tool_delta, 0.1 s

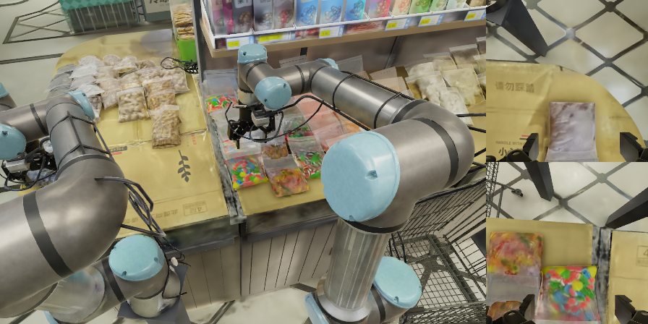R 32 712 732, 1 100 -5, -95 0 -31, 88. L -556 709 570, -1 100 0, -95 -1 -31, 87. Camera 924, 0 74 68, 100 -1 0

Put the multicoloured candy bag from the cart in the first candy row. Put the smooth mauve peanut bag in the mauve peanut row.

R502501496500499500501 L504500497500500500501
